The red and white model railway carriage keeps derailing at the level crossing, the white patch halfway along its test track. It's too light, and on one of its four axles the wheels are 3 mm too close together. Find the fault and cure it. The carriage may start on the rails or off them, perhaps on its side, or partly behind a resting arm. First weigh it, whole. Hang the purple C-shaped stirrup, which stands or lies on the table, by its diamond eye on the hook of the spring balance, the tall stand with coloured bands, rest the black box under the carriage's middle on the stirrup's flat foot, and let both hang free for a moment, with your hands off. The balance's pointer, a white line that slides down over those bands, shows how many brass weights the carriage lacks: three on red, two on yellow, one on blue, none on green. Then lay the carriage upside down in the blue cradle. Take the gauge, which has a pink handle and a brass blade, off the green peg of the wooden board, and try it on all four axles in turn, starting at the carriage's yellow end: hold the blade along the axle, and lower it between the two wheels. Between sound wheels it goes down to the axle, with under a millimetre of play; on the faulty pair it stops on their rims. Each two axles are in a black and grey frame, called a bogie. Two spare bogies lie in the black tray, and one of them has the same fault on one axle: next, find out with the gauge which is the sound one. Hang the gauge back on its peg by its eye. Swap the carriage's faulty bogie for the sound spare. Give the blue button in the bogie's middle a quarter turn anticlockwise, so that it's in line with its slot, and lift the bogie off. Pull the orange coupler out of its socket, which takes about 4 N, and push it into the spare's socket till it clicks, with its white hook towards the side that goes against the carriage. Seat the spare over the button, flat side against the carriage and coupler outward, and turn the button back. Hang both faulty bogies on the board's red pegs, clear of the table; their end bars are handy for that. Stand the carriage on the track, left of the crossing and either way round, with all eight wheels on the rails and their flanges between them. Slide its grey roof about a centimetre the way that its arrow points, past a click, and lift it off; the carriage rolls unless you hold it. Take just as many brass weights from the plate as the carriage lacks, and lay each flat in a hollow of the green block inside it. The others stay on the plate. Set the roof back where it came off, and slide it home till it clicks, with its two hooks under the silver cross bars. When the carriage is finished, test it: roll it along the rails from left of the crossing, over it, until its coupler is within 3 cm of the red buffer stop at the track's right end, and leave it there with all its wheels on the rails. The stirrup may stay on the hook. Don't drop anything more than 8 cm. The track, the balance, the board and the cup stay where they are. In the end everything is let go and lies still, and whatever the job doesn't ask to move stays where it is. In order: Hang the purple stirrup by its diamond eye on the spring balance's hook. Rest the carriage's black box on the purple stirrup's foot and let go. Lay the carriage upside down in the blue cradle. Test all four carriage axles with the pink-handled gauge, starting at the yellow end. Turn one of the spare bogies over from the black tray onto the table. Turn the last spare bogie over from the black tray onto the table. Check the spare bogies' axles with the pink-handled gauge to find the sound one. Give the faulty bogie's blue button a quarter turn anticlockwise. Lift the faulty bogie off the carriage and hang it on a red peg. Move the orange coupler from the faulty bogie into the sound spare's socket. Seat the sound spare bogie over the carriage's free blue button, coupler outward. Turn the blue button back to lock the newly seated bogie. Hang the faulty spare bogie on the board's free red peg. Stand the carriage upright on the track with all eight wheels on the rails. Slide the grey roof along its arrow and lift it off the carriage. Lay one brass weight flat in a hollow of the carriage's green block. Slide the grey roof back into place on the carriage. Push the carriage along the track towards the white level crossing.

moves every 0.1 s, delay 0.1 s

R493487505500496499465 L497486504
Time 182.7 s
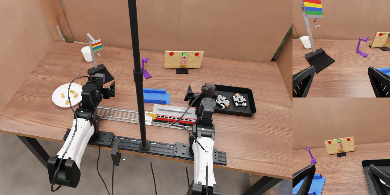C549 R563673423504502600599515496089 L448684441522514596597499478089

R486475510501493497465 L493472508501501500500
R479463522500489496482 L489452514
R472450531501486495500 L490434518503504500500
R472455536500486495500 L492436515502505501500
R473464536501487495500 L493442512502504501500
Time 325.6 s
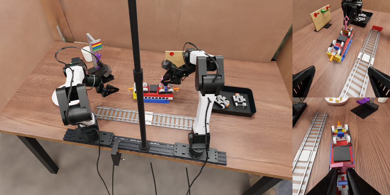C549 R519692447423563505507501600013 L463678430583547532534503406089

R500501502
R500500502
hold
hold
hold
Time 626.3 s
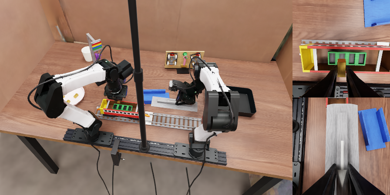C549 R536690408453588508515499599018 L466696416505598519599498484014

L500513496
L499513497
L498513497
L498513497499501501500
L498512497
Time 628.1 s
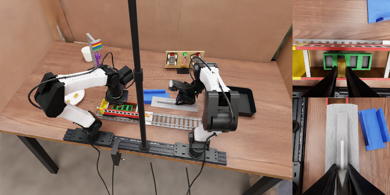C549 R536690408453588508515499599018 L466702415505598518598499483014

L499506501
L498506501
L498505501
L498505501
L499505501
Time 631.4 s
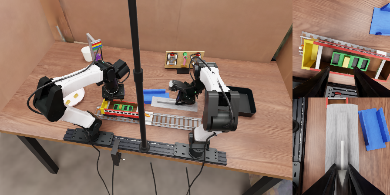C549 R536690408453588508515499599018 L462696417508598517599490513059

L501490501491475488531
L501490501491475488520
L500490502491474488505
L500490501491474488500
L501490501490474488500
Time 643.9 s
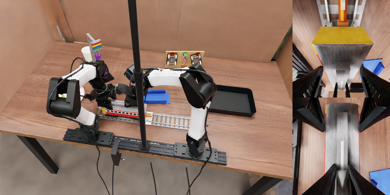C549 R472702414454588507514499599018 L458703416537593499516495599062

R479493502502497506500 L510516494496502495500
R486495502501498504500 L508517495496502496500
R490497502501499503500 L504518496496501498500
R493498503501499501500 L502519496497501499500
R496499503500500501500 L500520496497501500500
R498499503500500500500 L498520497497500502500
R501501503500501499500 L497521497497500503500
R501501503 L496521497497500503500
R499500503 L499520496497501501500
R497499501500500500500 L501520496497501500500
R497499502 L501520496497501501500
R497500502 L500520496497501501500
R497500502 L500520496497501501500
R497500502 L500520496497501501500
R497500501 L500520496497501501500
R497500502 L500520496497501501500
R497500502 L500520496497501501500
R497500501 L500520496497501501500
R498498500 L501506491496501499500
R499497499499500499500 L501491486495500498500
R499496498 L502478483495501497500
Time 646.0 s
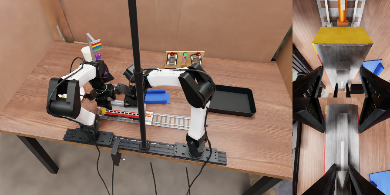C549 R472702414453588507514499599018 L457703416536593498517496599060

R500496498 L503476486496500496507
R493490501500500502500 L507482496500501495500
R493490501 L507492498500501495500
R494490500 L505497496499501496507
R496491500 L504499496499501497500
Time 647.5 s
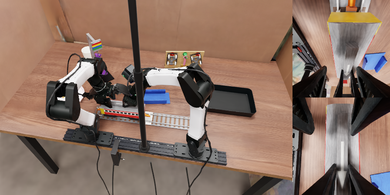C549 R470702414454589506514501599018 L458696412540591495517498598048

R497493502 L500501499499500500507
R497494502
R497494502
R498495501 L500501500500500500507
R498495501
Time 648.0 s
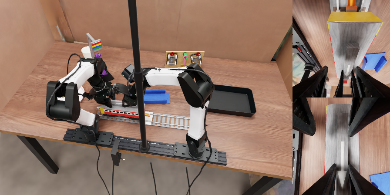C549 R470702414454588506514500599018 L459696412540591495517498598045

R499496501
R499496501 L500501499499500500507
R499497500
R499497500
R499497501 L500501500500500500507
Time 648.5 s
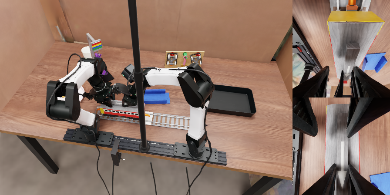C549 R470701414453588506514500599018 L459697412540591494517498598041

R499497501
R500497501
R500497501 L500500500500500500507
R500497501 L500500499
R500498501
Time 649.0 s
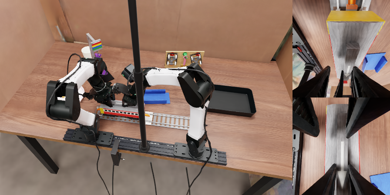C549 R470701414453588506514501599018 L459697412540591494517498598037

R500498501 L500501500500500500507
R500498501 L500500500
hold
L500500500500500500507
hold
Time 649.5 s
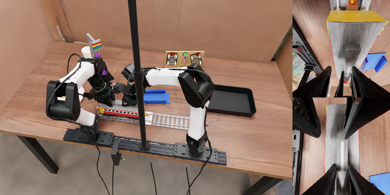C549 R470701414452588507514500599018 L459697412540591494517498598033

L500500500
L500500500500500500507
hold
hold
L500500500500500500507
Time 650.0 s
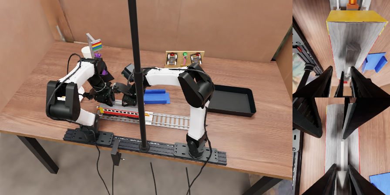C549 R470701414452588507514500599018 L459697412540591494517498598029

L500500500
hold
L500500500500500500507
hold
hold
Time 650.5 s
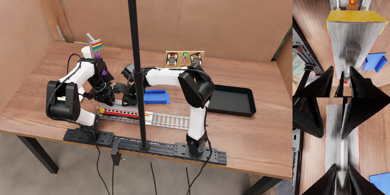C549 R470701414452588507514500599018 L459697412540591494517498598024

L500500500500500500507
hold
L500500500
L500500500500500500507
L500500500
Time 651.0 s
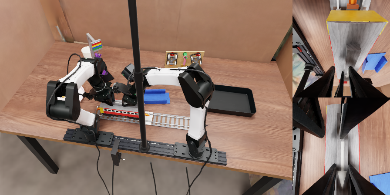C549 R470701414452588507514500599018 L459697412540591494517498598021

hold
L500500500500500500507
L500500500
L500500500
L500500500500500500507
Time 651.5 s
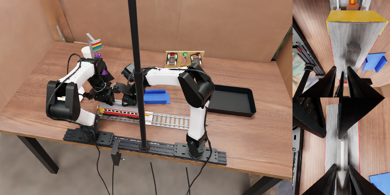C549 R470701414452588507514500599018 L459697412540591494517498598017

L500500500
hold
L500501499500500500507
L500500500
hold
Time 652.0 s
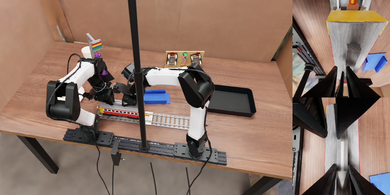C549 R470701414452588507514500599018 L459697412540591494517499598012

L500500500500500500507
hold
hold
L500500500500500500507
hold
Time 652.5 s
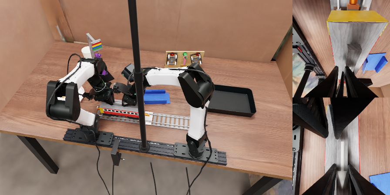C549 R470701414452588507514500599018 L459697412540591494517499598009

hold
L500500500500500500507
hold
hold
L500500500500500500507
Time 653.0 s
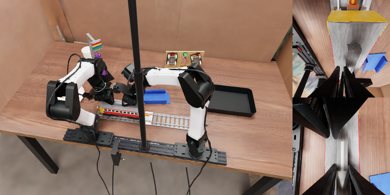C549 R470701414452588507514500599018 L459697412540591494517499598005

hold
hold
L500500500500500500507
hold
hold
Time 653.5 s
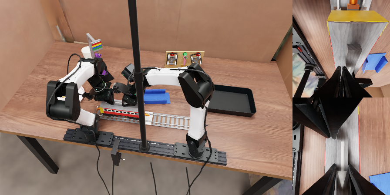C549 R470701414452588507514500599018 L459697412540591494517499598001

L500500500500500500507
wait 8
L491494505502500501514
L482488510503500502507
L474485515506505503500
L470484520510510503500
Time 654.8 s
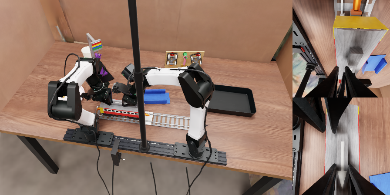C549 R470701414452588507514500599018 L455695412540591494515500599005

L470488520513517504500
L471491519515521505500
R501506499499500498500 L473493518516524506500
R502513499498500497500 L473493516516525506500
R502514500497501497500 L475494515515526504500
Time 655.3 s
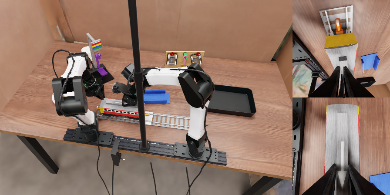C549 R470701414452588507514500599018 L444693418537593500535486593005

R502516500497501496500 L478494515515526502500
R502517499497501496500 L480497512514527501500
R502517499497500496500 L482499510513528500500
R503517499497500496500 L486503506510527498500
R502517499497501496500 L490504504507524497500
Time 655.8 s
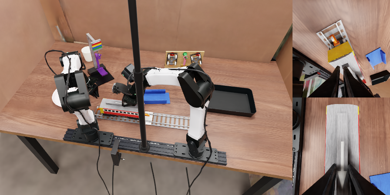C549 R470701414453588506514500599018 L437695420538592500560475576005

R502517499497501496500 L493504502505520497500
R502516499497501496500 L495502501504514498500
R502513500498500497500 L497501500503511498500
R502509500498501498500 L498502499502509497500
R502507500499501498500 L498503498501508497500
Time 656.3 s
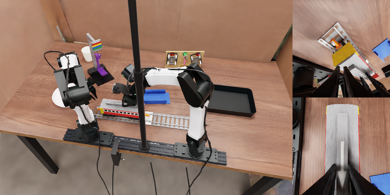C549 R470702414453588506514501599018 L436696419541591496572470563005

R501504500 L499504497500507497500
R501504500 L499502498500505498500
R501504501
R501505501
R502506500
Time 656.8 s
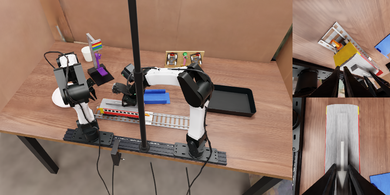C549 R470701414453588506514501599018 L435697419542591495575469558005

R502506500
R501506500
R501506500
R501506501
R501505500
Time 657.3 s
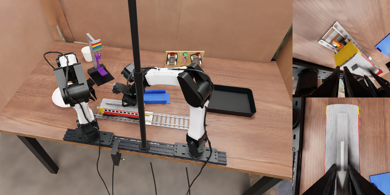C549 R470702414454588506514501599018 L435697419543590494575468558005

R501504500
R501503500
R501502500
R501504500
R501505500
R501506500
R502507500
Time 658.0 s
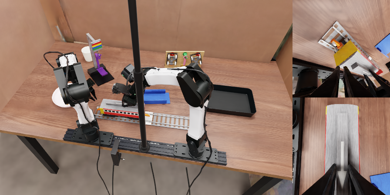C549 R470702414454588506515501599018 L435697419543590494575468558005

R502507499
R503507499
R503507498
R504507498
R504507498
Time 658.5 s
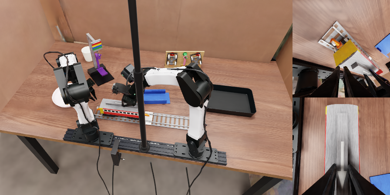C549 R469702415453588506515501599018 L435697419543590494575468558005

R504507498
R504506498
R504506497
R504506497
R504506498
R504505498
R504505497
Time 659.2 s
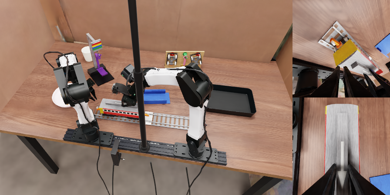C549 R469702415453588507515500599018 L435697419543590494575468558005

R504505497
R504505498
R504504498
R503504498
R503504498
R503504498
R503504498
R502504498
R502503499
R502503499
R502503499
R501503499499500499522
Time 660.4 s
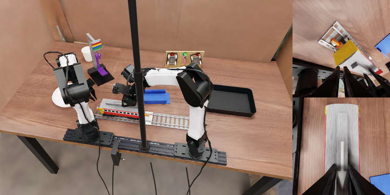C549 R469702415453588507515500599018 L435697419543590494575468558005

R501503499499500499522
R502503500499500498513
R502503501
R501502502
R500502502
R495488504504500503500
R491474506508500507500
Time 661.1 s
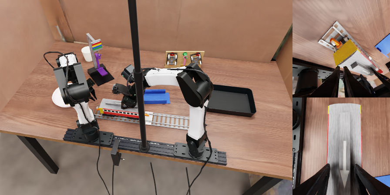C549 R469702414452588505514502599039 L435697419543590494575468558005

R492472505508500507500
R491469506508500507500
R495466506506500506500
R499464506504501504500
R499465506503500504500
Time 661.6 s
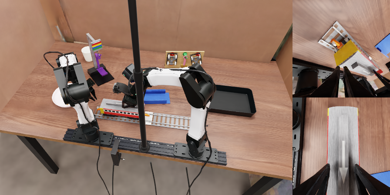C549 R472701413454589506515501599040 L435697419543590494575468558005

R495465508505500505500
R492466509505500506500
R492467508505499506500
R489468510506499507500
R488468510507499508500
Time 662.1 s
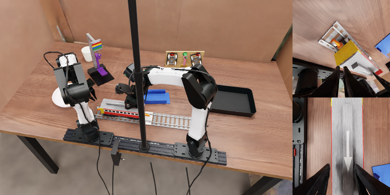C549 R475700411458591503516504599040 L435697419543590494575468558005

R487468510507499508500
R487469510507499508500
R487470510507499508500
R487470510507499507500
R489474509506499506500
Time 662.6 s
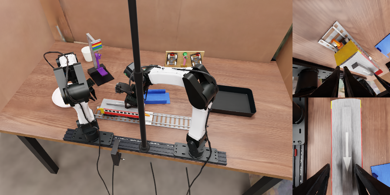C549 R474696412455589506516501599040 L435697419543590494575468558005

R492483506504499504500
R497494503
hold
hold
hold
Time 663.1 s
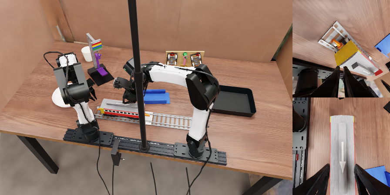C549 R472691414452587509515499599040 L435697419543590494575468558005

hold
hold
hold
hold
R513509495498500498468
R525517491496499495468
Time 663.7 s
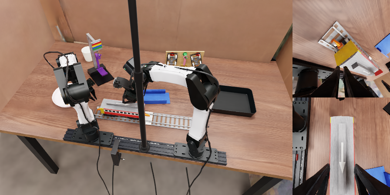C549 R472691414452587509515498599023 L435697419543590494575468558005

R527519489496499495485
R535519486495499495500
R540517485496499495500
R542515485496498496500
R542515484496497496500
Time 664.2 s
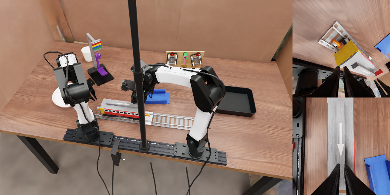C549 R485695413457590508516499599006 L435697419543590494575468558005

R544517483495497496500
R543517482495497496500
R533522485497497497500 L493498504501500502500
R524528487497496498500 L486496507502500503500
R513537486496497498500 L483497505501501503500
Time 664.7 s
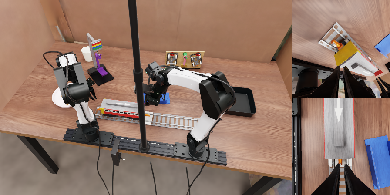C549 R499699412461592507516499599006 L434697420542590495574468559005

R506542485495498497500 L484500501500502503500
R501538486494498497500 L486502499500503502500
R499535486493499496500 L487502499500503502500
R494522490496499498500 L494503497499504500500
R492512493497500499500 L499504495499503500500
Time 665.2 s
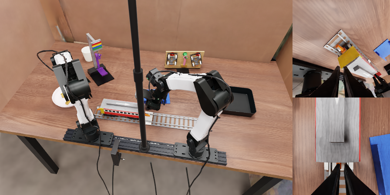C549 R499708412461592507514498599006 L429696421542591496574469560005

R493507495497501499500 L502504495498503499500
R496507495497501499500 L502504495
R493505497 L502504495
R490504498 L502503495
R491504498 L502503495
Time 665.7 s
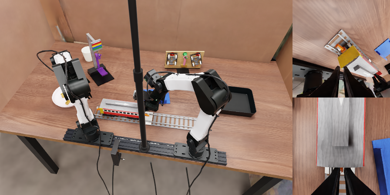C549 R496709411461592506512499599006 L429696421542591495574469559005

R492504498 L502503495
R492503498 L502503495
R492504498 L502503495
R492503499498501500500 L502503496
R492503499 L502503496
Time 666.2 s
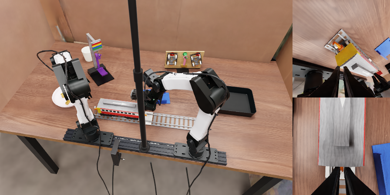C549 R493709412460592506512499599006 L429697421542591495575468558005

R493503498 L501503497
R495504497 L500502498
R497505497
R497505497
R497505497
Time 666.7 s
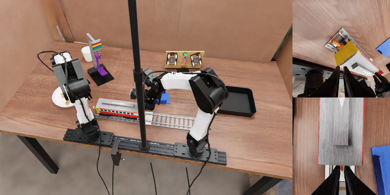C549 R492708412460591506512499599006 L429697420542590494575469558005

R497505497
R498504497
R499503498
hold
hold
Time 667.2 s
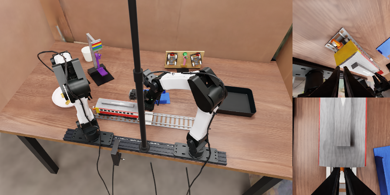C549 R491709411460592505513500599006 L429697420542590494575469558005

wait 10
R514498494499501500500 L505501501
R528495490498502499500 L510502502499502499500
R531481491499503500500 L508501502
R525466497502502503500 L504500502
R516458502503501504500 L502500502
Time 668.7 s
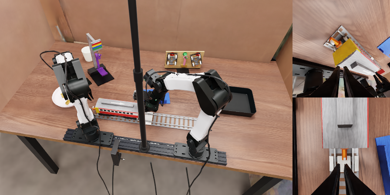C549 R498707409463593504517502599006 L431698419543590491576470557005

R520463505502508503540 L501500503
R525468510501515501540 L501500503
R532476509498521499540 L501500503
R534481510497525498526 L502500502
R535483511497527498515 L502499502
